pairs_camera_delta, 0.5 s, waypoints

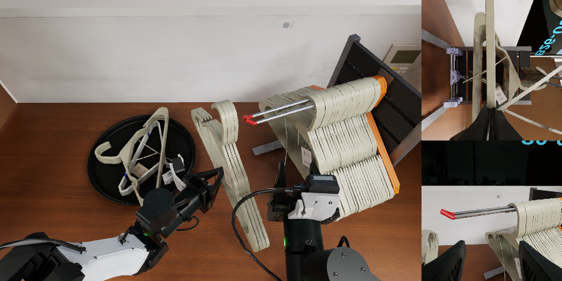R 153 49 479, 7 -87 48, 100 5 -6, 52. L 24 77 657, 70 -57 42, -2 -61 -79, 3. Camera 779, -1 -60 -80

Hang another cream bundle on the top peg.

R: position x=+0 y=+0 z=+0 rotation rx=+0.0 ry=-0.1 rz=+0.1 grip=-1 | L: position x=+0 y=+6 z=+7 rotation rx=-0.8 ry=-0.4 rz=+0.4 grip=-3
